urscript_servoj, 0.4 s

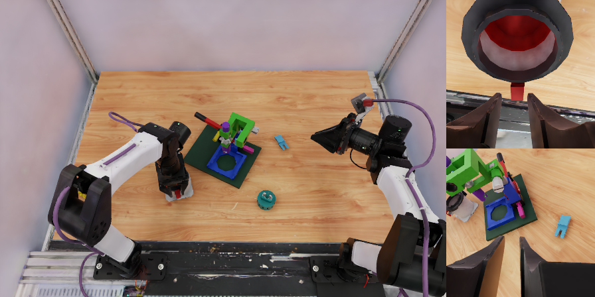R joints -13 70 40 7 -64 4, 322 -223 214, 60 78 -17, 68 -61 -41, 19. L joints -26 89 61 -61 -2 -41, 207 183 85, 4 2 -100, 25 -97 -1, 30. Camera -172 22 954, 52 2 -86, 1 -100 -2
servoj([-0.2337, 1.2207, 0.6991, 0.1262, -1.1112, 0.0613]) # right
rq_move(200) # right
servoj([-0.4547, 1.5519, 1.0668, -1.0605, -0.0358, -0.7070]) # left
rq_move(167) # left

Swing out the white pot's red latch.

rq_move(201) # right
servoj([-0.4716, 1.5471, 1.0171, -1.0079, -0.0359, -0.7177]) # left
rq_move(169) # left
